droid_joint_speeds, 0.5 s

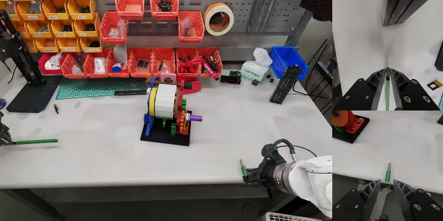R joints 37 -5 -36 -136 132 46 -49, 389 -213 65, 49 15 -86, 31 -95 1, 30. L joints -29 -42 108 -32 103 38 63, 424 653 52, 17 4 -98, 97 18 18, 8. Camera 85 38 672, 67 7 -74, 10 -99 0

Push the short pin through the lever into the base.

[-0.02, 0.02, -0.02, 0.01, -0.07, 0.02, 0.06, 0.65, 0.00, 0.00, 0.00, 0.00, 0.00, 0.00, 0.00, 1.00]
